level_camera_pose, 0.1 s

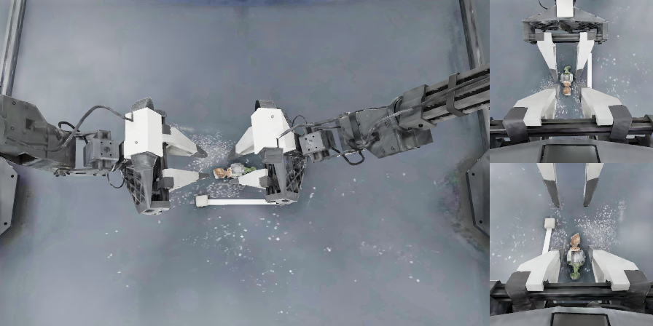R -12 762 226, -80 59 -8, -10 -1 100, 38. L -83 712 214, 82 57 8, 10 0 -100, 29. Camera 788, -1 96 29, 100 1 0
R497690306420559492490499600038 L479678304582557508510500400029

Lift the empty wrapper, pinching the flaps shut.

R498692306421560492490500599038 L478681304580559508510500400028
